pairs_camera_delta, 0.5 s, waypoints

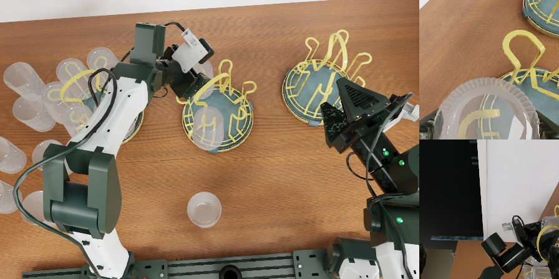R 222 -75 623, -48 -82 30, 2 33 94, 93. L -28 -166 850, 59 -19 79, 58 78 -24, 68. Camera 903, -2 -34 -94

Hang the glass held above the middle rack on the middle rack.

R: rotation rx=-0.2 ry=+0.0 rz=-0.9 grip=+1 | L: position x=-4 y=+0 z=+6 rotation rx=-0.8 ry=-0.5 rz=-0.7 grip=-41
